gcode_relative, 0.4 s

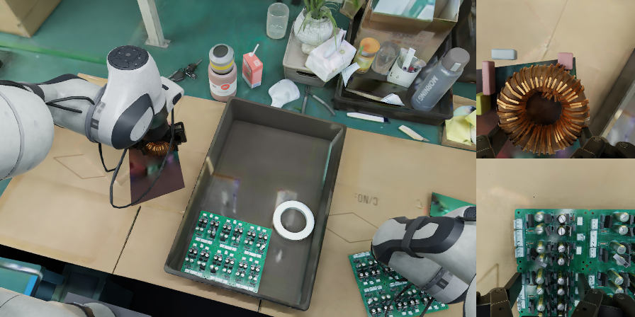R 364 -416 21, 0 0 -100, -90 -43 0, 68. L 457 260 166, 2 3 -100, 40 -91 -2, 80. Camera 76 -46 974, 45 11 -89, 25 -97 0

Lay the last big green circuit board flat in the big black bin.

T1 G91 G1 X-0.2 Y0.6 Z0.9 A0.1 B0.1 C-0.3 S10.4
T2 G91 G1 X48.8 Y-92.9 Z-2.4 A0.1 B0.1 C-11.5 S39.7
